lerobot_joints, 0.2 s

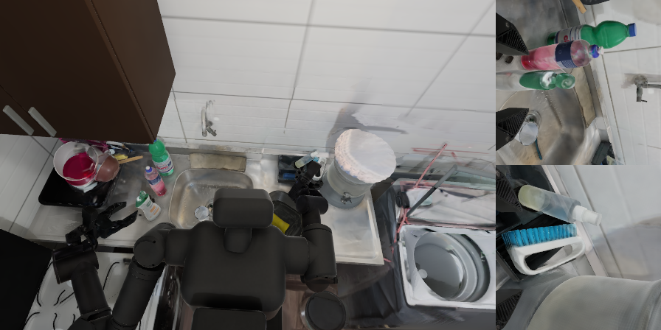R joints 0 -11 1 -113 -47 42 -56, 506 -331 249, 65 -41 -64, -57 -82 -6, 89. L joints 50 19 58 -112 28 7 -68, 227 481 344, 76 -44 -47, -50 -86 0, 66. Camera -188 -29 1452, 52 2 -85, 7 -100 2
{"right_j1.pos": -0.3, "right_j2.pos": -10.9, "right_j3.pos": 0.6, "right_j4.pos": -113.4, "right_j5.pos": -47.2, "right_j6.pos": 42.0, "right_j7.pos": -56.3, "right_grip.pos": 86, "left_j1.pos": 49.9, "left_j2.pos": 19.4, "left_j3.pos": 57.8, "left_j4.pos": -112.4, "left_j5.pos": 27.7, "left_j6.pos": 7.0, "left_j7.pos": -68.5, "left_grip.pos": 64}

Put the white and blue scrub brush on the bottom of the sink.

{"right_j1.pos": -5.2, "right_j2.pos": -12.4, "right_j3.pos": 1.7, "right_j4.pos": -102.7, "right_j5.pos": -45.4, "right_j6.pos": 37.6, "right_j7.pos": -51.3, "right_grip.pos": 87, "left_j1.pos": 49.9, "left_j2.pos": 19.4, "left_j3.pos": 57.8, "left_j4.pos": -112.4, "left_j5.pos": 27.7, "left_j6.pos": 7.0, "left_j7.pos": -68.5, "left_grip.pos": 64}
